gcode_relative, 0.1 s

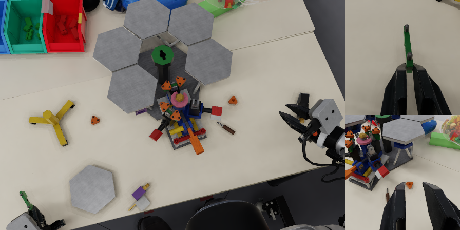R 267 -228 206, 77 51 -39, 55 -84 0, 19. L 198 393 48, 82 29 -49, 35 -93 4, 6. Camera 83 70 929, 30 -7 -95, -22 -98 0

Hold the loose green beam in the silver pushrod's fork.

T1 G91 G1 X0.0 Y0.0 Z0.0 A0.0 B0.0 C0.0 S18.7
T2 G91 G1 X6.6 Y-11.2 Z5.3 A-0.7 B-0.6 C-0.9 S0.0
